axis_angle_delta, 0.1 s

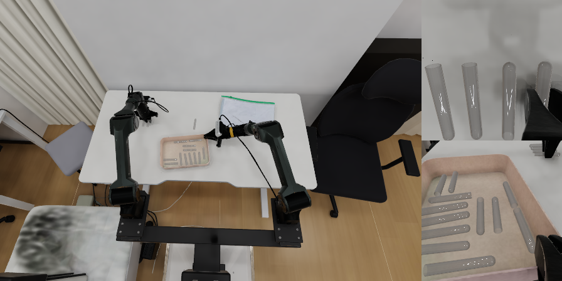R 392 35 54, -2 94 -35, 100 1 -1, 4. L 509 382 14, 4 -2 -100, -4 -100 2, 12. Camera -187 -24 1106, 47 3 -88, 4 -100 -1

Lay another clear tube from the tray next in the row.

right position: -0.2 -0.2 -0.8; rotation: -0.96 0.23 -0.17 1.6; gripper: 0.3
left position: 0.0 0.3 0.1; rotation: 0.81 -0.03 0.59 0.7; gripper: 2.4
